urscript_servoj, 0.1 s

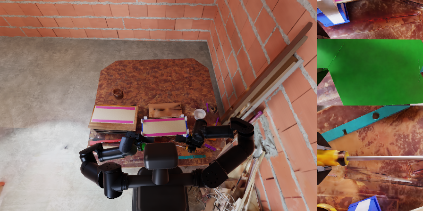R joints -97 -59 121 -135 -94 68 -19, 246 -238 56, 0 0 -100, 94 -35 0, 25. L joints -34 49 -70 -141 -42 70 -94, 276 127 78, -5 -17 -98, -98 21 1, 40. Camera -90 4 1328, 49 -1 -87, -4 -100 -1
servoj([-1.6892, -1.0258, 2.1048, -2.3485, -1.6381, 1.1862, -0.3376]) # right
rq_move(196) # right
servoj([-0.5921, 0.8525, -1.2294, -2.4641, -0.7364, 1.2296, -1.6362]) # left
rq_move(160) # left

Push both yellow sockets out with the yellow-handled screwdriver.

rq_move(255) # right
servoj([-0.6922, 0.8688, -1.2867, -2.5074, -0.6790, 1.2920, -1.6230]) # left
rq_move(255) # left
